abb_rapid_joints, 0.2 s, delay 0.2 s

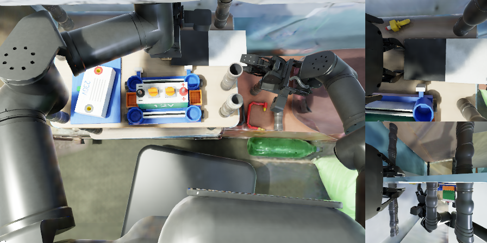R joints -44 -29 60 -35 83 -58 -61, 491 -128 2, 27 96 -1, 0 1 100, 32. L joints -79 24 -99 -81 20 58 -60, 524 123 9, 0 -3 -100, -100 -5 0, 61. Camera 168 55 730, 16 1 -99, 5 -100 0
T_ROB_R: MoveAbsJ [-44.4,-29.0,60.0,-34.8,83.1,-57.9,-61.2], vmax, fine, tool0;
T_ROB_R: g_MoveTo 32.0;
T_ROB_L: MoveAbsJ [-78.9,24.0,-99.4,-80.7,19.7,57.9,-59.7], vmax, fine, tool0;
T_ROB_L: g_MoveTo 60.7;

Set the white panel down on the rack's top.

T_ROB_R: MoveAbsJ [-44.3,-29.0,59.7,-34.8,82.5,-57.8,-60.8], vmax, fine, tool0;
T_ROB_R: g_MoveTo 0.0;
T_ROB_L: g_MoveTo 60.1;
